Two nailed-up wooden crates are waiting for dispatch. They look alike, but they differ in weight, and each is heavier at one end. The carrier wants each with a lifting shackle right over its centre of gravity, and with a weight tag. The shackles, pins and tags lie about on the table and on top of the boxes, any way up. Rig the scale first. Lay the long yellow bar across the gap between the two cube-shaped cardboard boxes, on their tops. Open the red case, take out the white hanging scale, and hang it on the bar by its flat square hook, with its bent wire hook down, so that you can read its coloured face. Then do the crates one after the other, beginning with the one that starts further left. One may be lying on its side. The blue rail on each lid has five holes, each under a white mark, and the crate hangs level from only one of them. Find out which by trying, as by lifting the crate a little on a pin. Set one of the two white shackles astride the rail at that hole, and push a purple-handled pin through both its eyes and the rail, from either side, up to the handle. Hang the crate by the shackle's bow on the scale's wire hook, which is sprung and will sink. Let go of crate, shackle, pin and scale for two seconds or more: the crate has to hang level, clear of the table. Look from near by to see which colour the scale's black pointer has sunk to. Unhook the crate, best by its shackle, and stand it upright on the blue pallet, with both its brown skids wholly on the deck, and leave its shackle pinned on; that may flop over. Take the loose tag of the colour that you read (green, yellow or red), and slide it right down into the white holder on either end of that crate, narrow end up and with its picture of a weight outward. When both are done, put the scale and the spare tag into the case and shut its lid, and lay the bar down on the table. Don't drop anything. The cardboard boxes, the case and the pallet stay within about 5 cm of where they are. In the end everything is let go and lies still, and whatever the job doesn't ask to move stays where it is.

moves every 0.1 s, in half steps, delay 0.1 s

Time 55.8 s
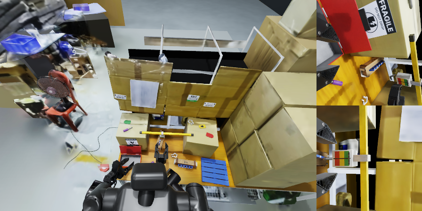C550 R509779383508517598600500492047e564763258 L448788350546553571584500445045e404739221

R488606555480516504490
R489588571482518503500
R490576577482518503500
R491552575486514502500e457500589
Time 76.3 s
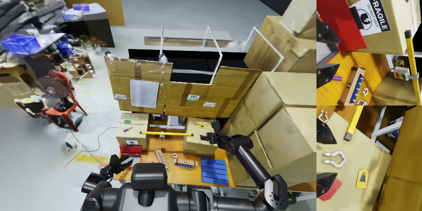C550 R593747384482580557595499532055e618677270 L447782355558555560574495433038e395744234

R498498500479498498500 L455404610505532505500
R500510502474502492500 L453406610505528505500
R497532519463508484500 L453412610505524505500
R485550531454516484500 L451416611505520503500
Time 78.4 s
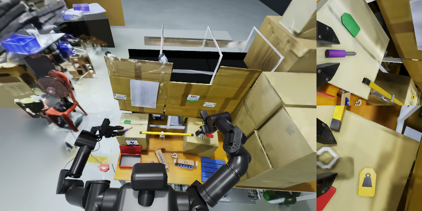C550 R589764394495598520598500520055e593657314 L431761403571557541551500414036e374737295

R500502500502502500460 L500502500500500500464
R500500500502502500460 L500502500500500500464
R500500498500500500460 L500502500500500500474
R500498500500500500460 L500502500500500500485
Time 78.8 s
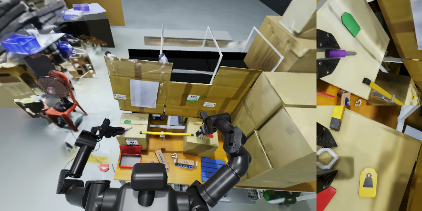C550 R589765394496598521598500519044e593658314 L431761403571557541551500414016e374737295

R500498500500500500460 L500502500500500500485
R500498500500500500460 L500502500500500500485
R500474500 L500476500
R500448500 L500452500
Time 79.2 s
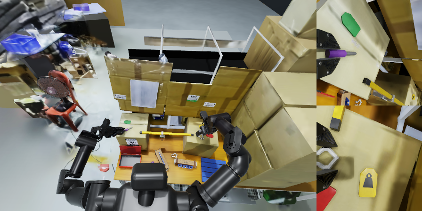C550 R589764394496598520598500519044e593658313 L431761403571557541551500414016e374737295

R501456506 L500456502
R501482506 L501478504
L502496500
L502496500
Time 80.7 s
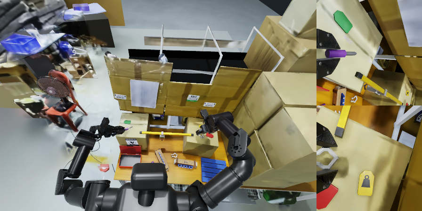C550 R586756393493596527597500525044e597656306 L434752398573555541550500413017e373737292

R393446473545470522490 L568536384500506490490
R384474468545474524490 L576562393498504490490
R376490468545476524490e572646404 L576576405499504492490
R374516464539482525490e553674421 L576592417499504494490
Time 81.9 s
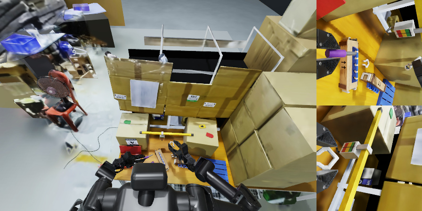C550 R526770378456539581587499549044e610725263 L476801358580548536541500409016e391754257

R421606478519510515490 L539580493500502500490
R429610478514510512490 L520542500
R436604481514510510490e388588467 L509514503
R449588487509508506490e405566479 L501498506
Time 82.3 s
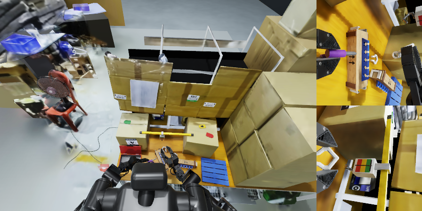C550 R512789376459522589591499542044e592747256 L482814357580549535540500408016e396757259

R459576489503504504490
R479538498
R492510501
R499494504
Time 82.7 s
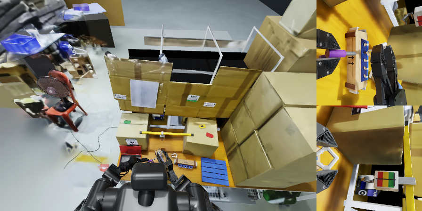C550 R505801374461519590592500540044e580756254 L482814357580549535540500408016e396757259

R500496502
R500496502
R498496502
R498496502
R500496502
R500498502
hold
R498496502
R498496502
R498496502
R498496502
R498496502
R498496502
R500496502
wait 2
R500502500 L507502503
R500504500 L511502506
R500504500 L516502507
L514504508
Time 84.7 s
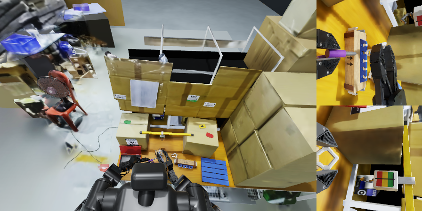C550 R505801374461519590592499540044e579756254 L483814358580548535540501408016e397758260

R498510500 L513504506
R498518500 L511504506
R500520500 L509504504
R500512500 L505502503
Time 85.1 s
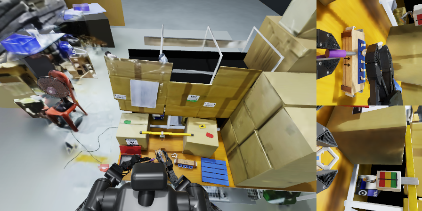C550 R505803374461518590592500540044e578757254 L486814359580548535540501408016e399759261

R502512500 L504502501
R500510500 L504502501
R500512500 L504504501
R500512500 L504504501
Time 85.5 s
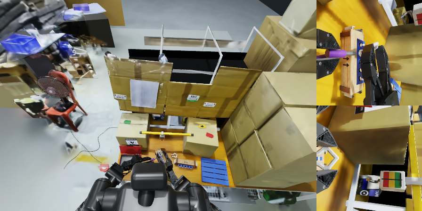C550 R505805374461519590592500540044e577757255 L487814360580548535540501408016e399759262

R500512500 L507504503
R500508500 L504502501
hold
hold
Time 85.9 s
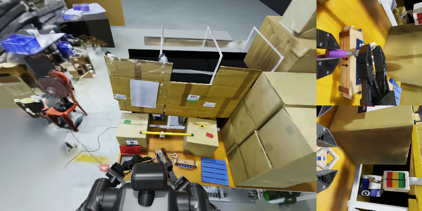C550 R505807374461519590592500540044e576758255 L488815360580548535540501408016e400760262

hold
hold
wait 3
R502502498 L500498500
R502502498498502500490 L500496502
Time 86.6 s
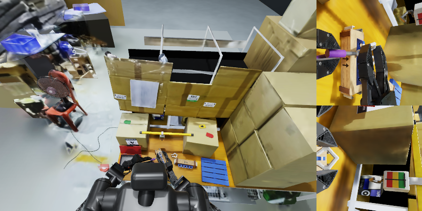C550 R505807374461519590592500540044e576758255 L488815360580548535540500408016e400760262

L500494502498502500490
L500494502
L503494506
L507498505
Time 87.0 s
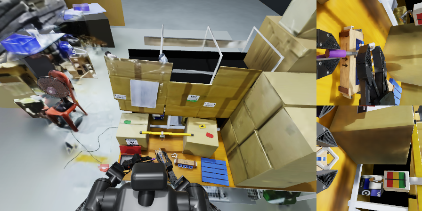C550 R505807374461519590592500539044e576758255 L488814361580549534540500408016e400760263

L509498503
L511500502
L511502504
L509500504
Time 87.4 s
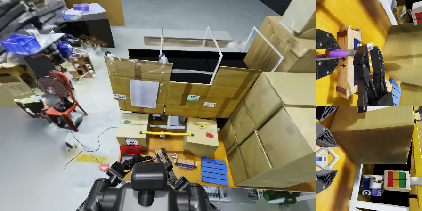C550 R505807374462519590592500539044e576758255 L489814361580549534539500408016e401760264

L507500505
L509500504
L511500504
L507502505
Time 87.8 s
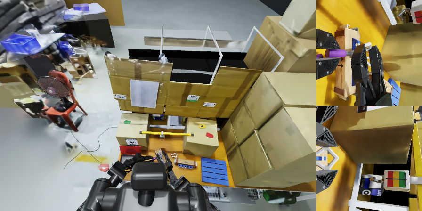C550 R505807374462519590592500539044e576758255 L491814362580549534539500408016e402761265

L507502505
L509500504
L511500504
L509500504
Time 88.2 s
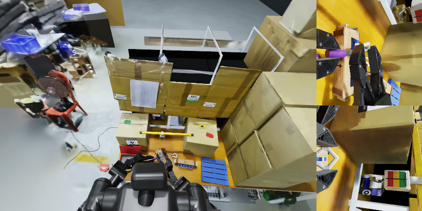C550 R505807374462519590592500539044e576758255 L493814362580549534539500408016e403761266

L509500504
L511500506
L511500506
L509500504
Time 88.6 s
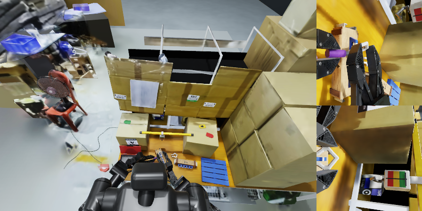C550 R506807374462519590592500539044e576758255 L494814363580549534539500408016e404762267

L509500504
L509500504
L511500506
L507500505
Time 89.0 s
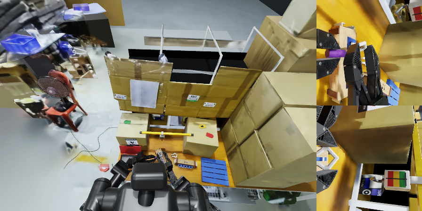C550 R506807374462519590592500539044e576758255 L496814364580549534539500408016e405762268

L509500504
L509500504
L511500506
L507500505
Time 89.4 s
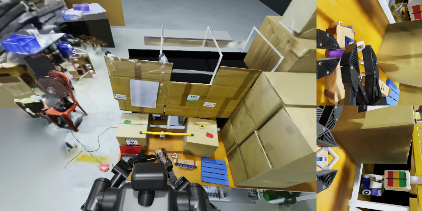C550 R505807374462519590592500539044e576758255 L498814365580549534539500408016e406763268

R500496500 L505496503
R498490500 L502492502
R498486500 L502488502
R498486500 L500488502
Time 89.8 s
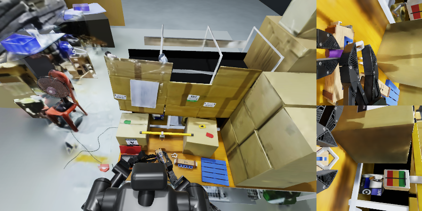C550 R506807374462520590592500539044e577757255 L498813365580549534539499408016e406763269

R498486498 L500488500
R498486498 L500488500
R498486498 L500488500
R496488499 L498490500
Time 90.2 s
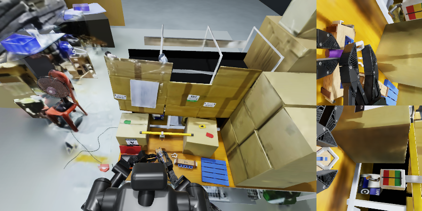C550 R506804374462520590592500539044e578757254 L498811365580549534539500408016e406763269

R496492499 L498494500
R498496498
hold
hold
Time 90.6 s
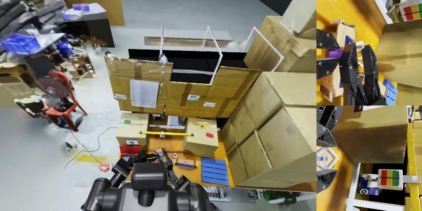C550 R506803374462520590592500539044e578757254 L498810365580549534539500408016e406763269

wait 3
R498508498 L500510500
R498516498 L500518500
R498524500 L498524498
R498524500 L498526500
R498516502 L500516500
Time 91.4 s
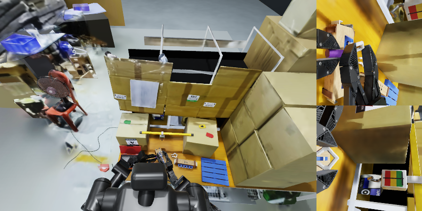C550 R506806374462519590592500539044e577757254 L498813365581549534539500408016e406763269

R500506502 L500508500
L485502497
L472502489
L460502483
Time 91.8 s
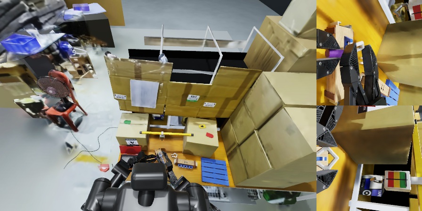C550 R505807373461519590592500539044e576758255 L497814364581548534539499408016e405763268

R505502503 L458502483
R505502503 L458502483
R505502503 L458502483
R510502488 L481502473
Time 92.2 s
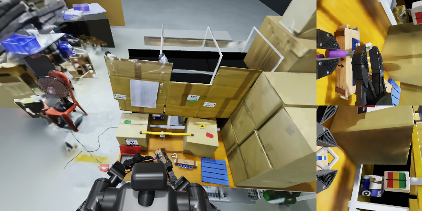C550 R505807374461519590592500540044e576758254 L489814361580549534539500408016e401760264

R515502473 L505504462
R518502464 L517502460
R515502469 L514502465
R512500475 L513500471
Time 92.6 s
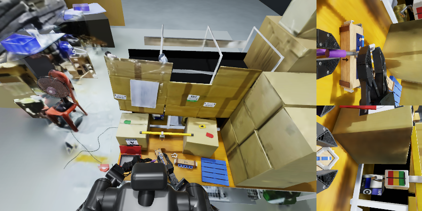C550 R507807369461519590592500539044e578756252 L489814356580549535540500408016e399759260

R508502486 L509502480
R508502488 L505502485
R508500488 L505502485
R508502486e499496484 L507502484
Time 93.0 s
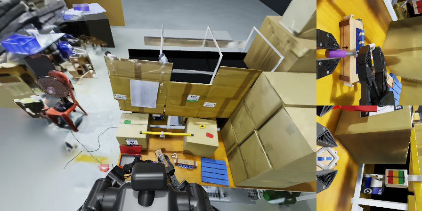C550 R508807366461519590592500539044e580755250 L490814353580549534540500408016e399758257

R508500488e498498486 L507502484
R506500489 L506502487
R506500489 L505500485
R506500491 L506502487
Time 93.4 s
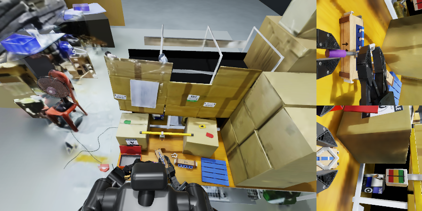C550 R509807364462519590592500539044e580754248 L491814351580549534540500408016e399758256

R505502495 L504502491
L503502495
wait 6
L502502500
R500502500502498500490 L504502499500498500490
L507502503
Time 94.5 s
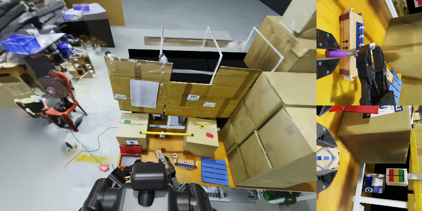C550 R510807363461519590592500539044e580754247 L492814349580549534539500408016e399758255

L511502502
R496498503 L509500504
R496498503 L507500507
L508500509
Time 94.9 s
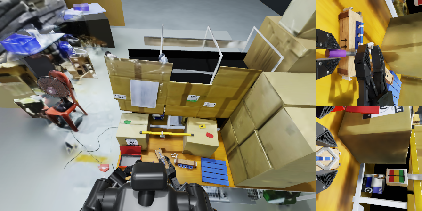C550 R510807363461519590592499540044e580754247 L494814349580549535540500408016e400758255

L507500507
L507500507
L507502507
L510502508
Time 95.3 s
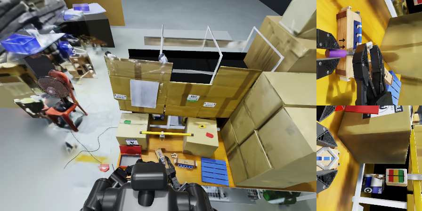C550 R510807363461519590592499540044e580754247 L495814350580549535540500408016e401759256

L507500505
L509500504
L509500504
L511500506
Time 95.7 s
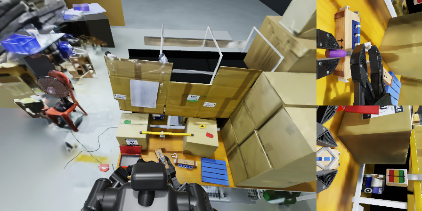C550 R510807363461519590592500540044e580754247 L497814351580549535540500408016e402760257

L509502504
L509500504
L511500504
L513500506
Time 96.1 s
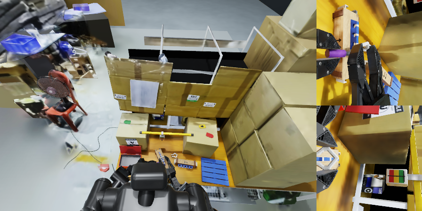C550 R510807363461519590592499540044e580754247 L498814352580549535540500408016e404760258

L509500504
L509500504
L511500504
L513500506
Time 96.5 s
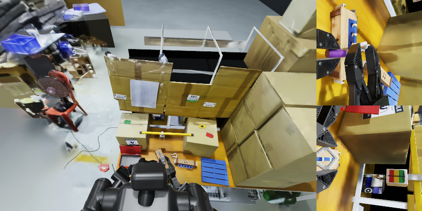C550 R510807363461519590592499540044e580754247 L500814353580549535540500408016e405761259

L509500504
L509500504
L509500504
L511500506
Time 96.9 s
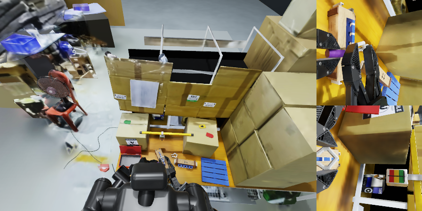C550 R510807363461519590592499540044e580754247 L502814353580549535540500408016e406762260

L509500504
R500494500 L504496501
R500490500 L502492502
R500486500 L502488500
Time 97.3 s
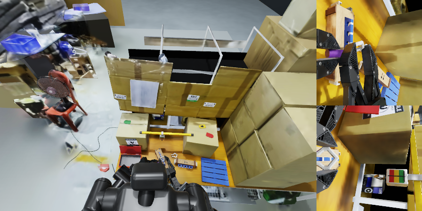C550 R510807363461519590592500540044e580754247 L503814354580549535540500408016e407762260

R500488498 L500490500
R500488498 L500490500
R500488498 L500490498
R500486498 L500488498
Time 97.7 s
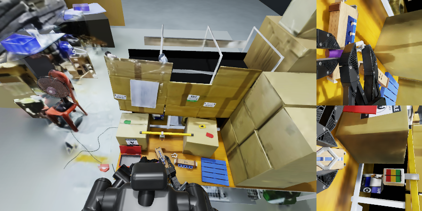C550 R510805363461519590592500540044e581753247 L503812354580549535540500408016e406762260

R500488498 L500492498
R500494498 L500496498
hold
hold
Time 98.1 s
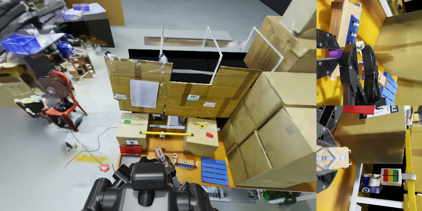C550 R510803363461519590592500540044e582752247 L503810354580549535540500409016e406762260

hold
R500508498 L500510498
R500516498 L500518498
R500524498 L498526498
R500526500 L500528498
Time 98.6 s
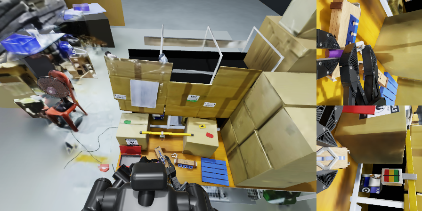C550 R510805363461518590592500540044e581753247 L503812354580548535540500408016e406762260

R500516502 L500518500
R501504504 L500506502
L485502495
L470502489
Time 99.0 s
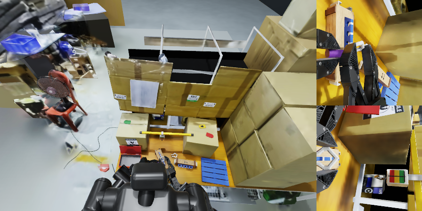C550 R510807363461519590592500540044e580754247 L502814354580549535540500408016e406762260

L460502483
L460502481
L460502481
L462502482
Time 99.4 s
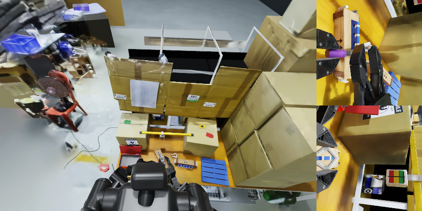C550 R510807363461518590592500540044e580754247 L495814351580549535540500408016e402759257

L475502488
R506502491 L494500487
R509500484 L505498485
R511502480 L509498484
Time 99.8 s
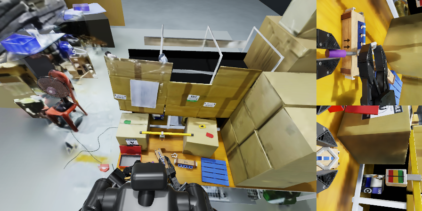C550 R510807362461518590592500540044e580754247 L492814348580549535540499408016e399757254

R506502487 L506498489
R504502489 L504498491
R504500489 L505498493
R505500485 L504498491
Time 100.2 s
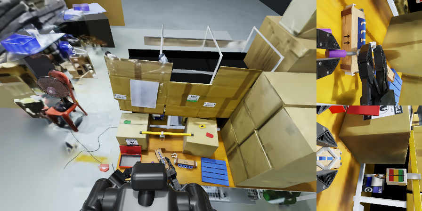C550 R511807360461518590592500540044e581753246 L493814346580549535540499408016e399757252

R505500485 L504498491
R506500487 L504500491
R504500489 L505498493
R503500493 L504498497
